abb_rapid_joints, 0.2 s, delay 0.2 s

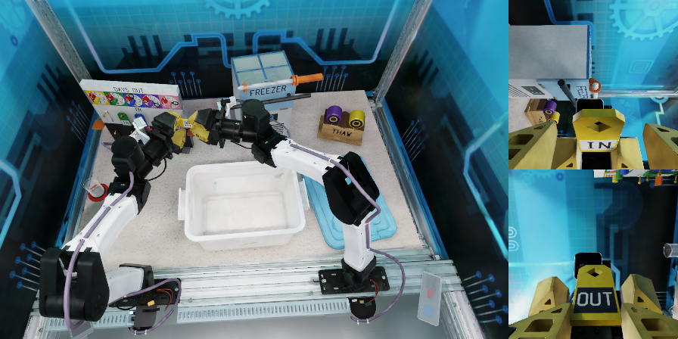R joints 40 113 85 27 -37 90, 375 139 299, 22 98 0, 0 0 -100, 29. L joints -8 69 40 29 26 -90, 378 176 301, 83 -55 1, -1 0 100, 59. Camera -183 2 945, 53 -3 -85, -5 -100 0
T_ROB_R: MoveAbsJ [39.6,112.9,85.1,27.2,-37.5,90.0], vmax, fine, tool0;
T_ROB_R: g_MoveTo 29.3;
T_ROB_L: MoveAbsJ [-8.3,68.6,40.0,29.5,25.6,-90.4], vmax, fine, tool0;
T_ROB_L: g_MoveTo 59.4;

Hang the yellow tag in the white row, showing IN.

T_ROB_R: g_MoveTo 23.7;
T_ROB_L: MoveAbsJ [-9.1,68.7,39.6,30.7,23.9,-90.4], vmax, fine, tool0;
T_ROB_L: g_MoveTo 23.7;
